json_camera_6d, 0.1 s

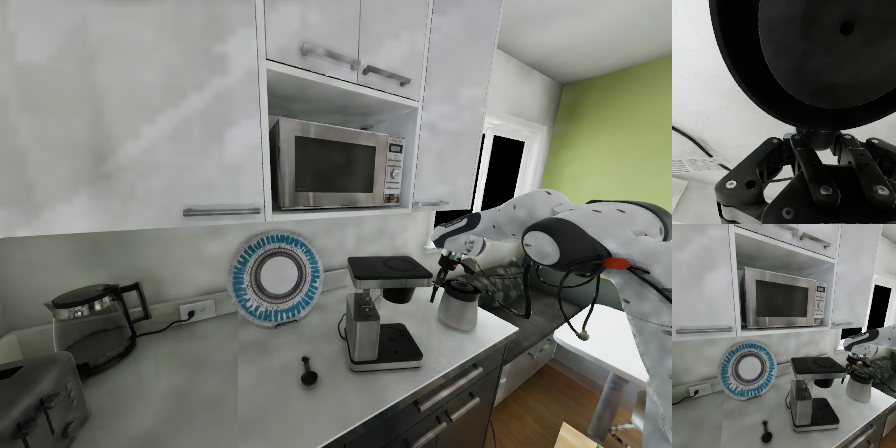R 479 300 946, -23 92 33, -59 14 -80, 29. Camera 618, 2 -98 -21
{"arm": {"position": [0.479, 0.300, 0.946], "rotation": [0.778, 0.374, -0.505, -0.585, 0.141, -0.799], "gripper": 0.029}}

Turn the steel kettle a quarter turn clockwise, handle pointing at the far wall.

{"arm": {"position": [0.495, 0.295, 0.963], "rotation": [0.608, 0.391, -0.690, -0.775, 0.106, -0.623], "gripper": 0.000}}
